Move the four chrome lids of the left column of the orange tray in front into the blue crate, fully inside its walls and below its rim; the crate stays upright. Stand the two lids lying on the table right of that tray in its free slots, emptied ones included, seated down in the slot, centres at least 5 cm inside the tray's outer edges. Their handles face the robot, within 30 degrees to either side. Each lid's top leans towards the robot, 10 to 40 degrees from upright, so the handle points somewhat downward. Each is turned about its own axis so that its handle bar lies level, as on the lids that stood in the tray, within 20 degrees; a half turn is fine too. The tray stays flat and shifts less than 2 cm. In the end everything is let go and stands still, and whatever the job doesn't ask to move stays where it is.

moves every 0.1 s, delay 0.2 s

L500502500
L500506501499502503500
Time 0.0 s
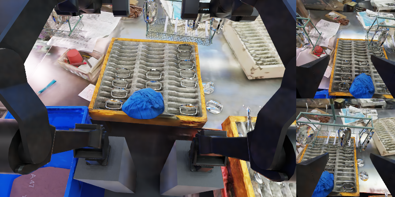C557 R547567369502566575600502495086 L467565373505565576600497496087

L499513502498505506500
L498519503497507509500
L498526502495509511500
L498532502494511513500
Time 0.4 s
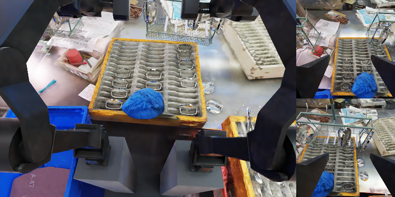C557 R547567369502566575600502495086 L467570373505567574599504490087

L498536501494513514500
L497542500493515515500
L497545497492517517500
L497548495491519517500
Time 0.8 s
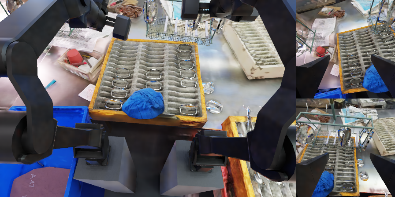C557 R547567369502566575600502495086 L466582373504572569595519475087

L498549492491520518500
L497550488491521517500
L497550485491522517500
L497549483491523516500
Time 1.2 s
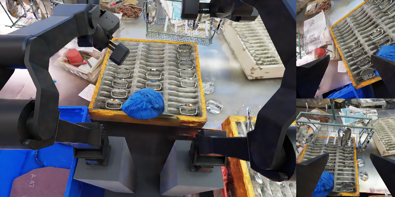C557 R547567369502566575600502495086 L465604370503581558575537445087

L498548480491523515500
L498545478491523514500
L499542476492523513500
L499539475492522511500
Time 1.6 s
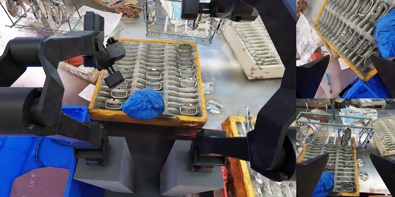C557 R547567369502566575600502495086 L464623361502588547545541421087

L500535475493520510500
L500531475493519508500
L500526477494517507500
L499521480495514506500
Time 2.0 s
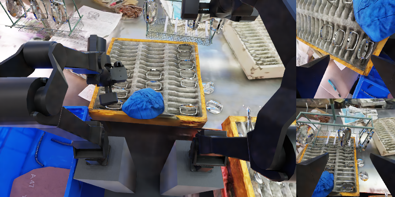C557 R547567369502566575600502495086 L463638351502593538514537408087

L501517483496512505500
L500512488497509503500
L500507493498505502500
L500502498
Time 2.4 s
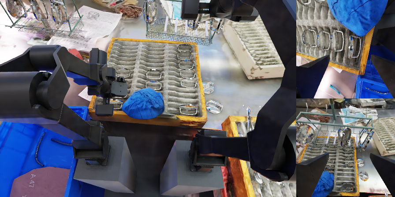C557 R547567369502566575600502495086 L462645344502595532495532405087

hold
hold
hold
hold
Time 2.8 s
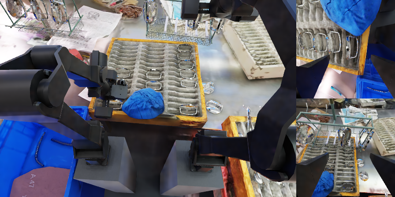C557 R547567369502566575600502495086 L462645343502595532493532405087

hold
L499504502500500499494
L498508504499500498494
L497510505498500498488
L497510506497501498488
L497511506497501498488
L497510506498500499488
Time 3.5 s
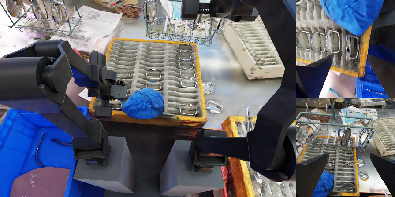C557 R547567369502566575600502495086 L461649345504596529495529404062

L499511506499500499488
L501513505500500500488
L501514505500500500488
L501514505500500500488
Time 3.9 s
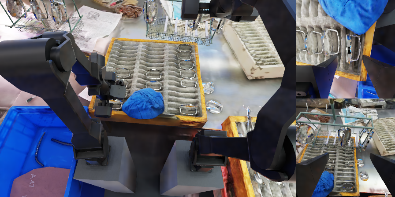C557 R547567369502566575600502495086 L461653347505596527494527404046

L500510503
L500506503500500500493
L500502502500500500488
L500501500500500500488
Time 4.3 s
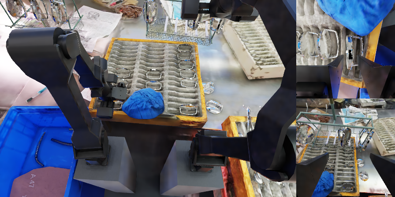C557 R547567369502566575600502495086 L461658348506596526494527404034

L500500501501500500489
L500500500500500500490
L500500500500500500491
L500499501500500500493
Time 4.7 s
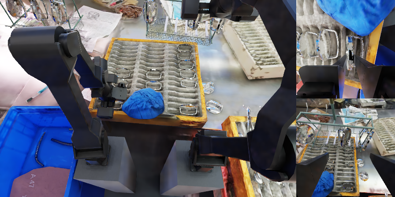C557 R547567369502566575600502495086 L461658348506596527494527404011

L500500501500500500495
L500500500500500500495
L500495499500500500504
L500490498
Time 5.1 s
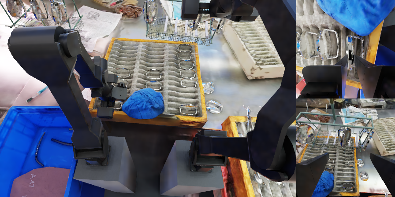C557 R547567369502566575600502495086 L461658348506596526494527404011

L499488498
L499488498
L500488499
L500488498
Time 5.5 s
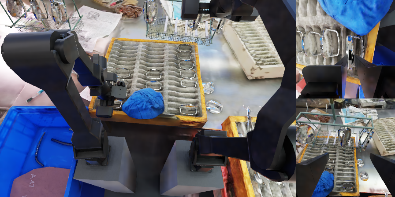C557 R547567369502566575600502495086 L461654347505596526495527404011

L500488499
L500488498
L499487498
L499488498
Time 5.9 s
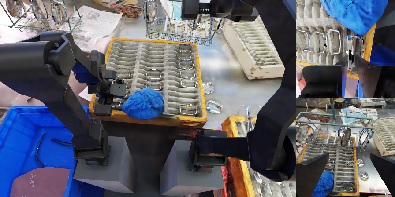C557 R547567369502566575600502495086 L461650347505596526495527404011

L500488498
L500488498
L500492499
L500497500
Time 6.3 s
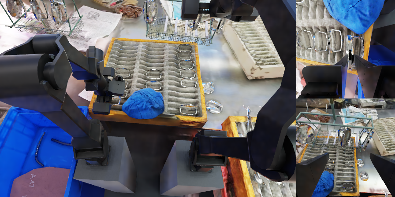C557 R547567369502566575600502495086 L461644346505596526495527404011

hold
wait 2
L496499501501498500500
L482496501502493500500
L463491500503487501500
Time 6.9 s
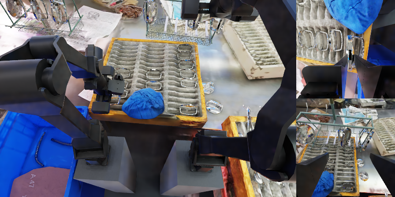C557 R547567369502566575600502495086 L460643346505596527495527404011

L448487496505482501500
L439485490505478502500
L435484483506476503500
L438484476505477504500
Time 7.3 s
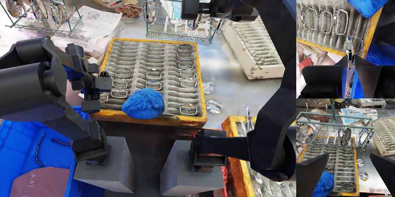C557 R547567369502566575600502495086 L442639346497594533517533407011

L445485473504479504500
L458487476503484503500
L475492484502490502500
L490497493501496501500
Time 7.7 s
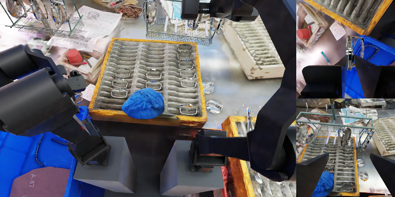C557 R547567369502566575600502495086 L420633337483592535541539418011

L498499499
hold
hold
hold
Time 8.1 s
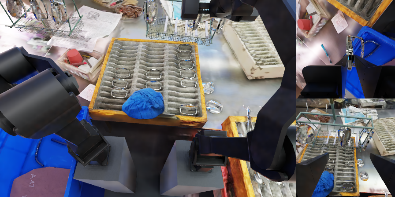C557 R547567369502566575600502495086 L417633336481591536543541420011

hold
L498501499
L490503496500497500500
L479505492500493500500
L469508487499490500500
L461512480499487499500
L454516472499484499500
L450520463500482499500
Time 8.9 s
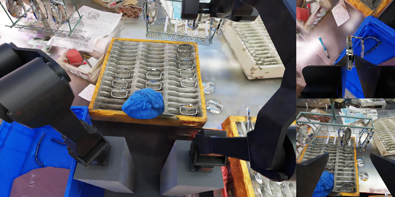C557 R547567369502566575600502495086 L406636331477592532554539425011

L448523453500481500500
L450527444499480500500
L453530434499479499500
L460534427500478499500
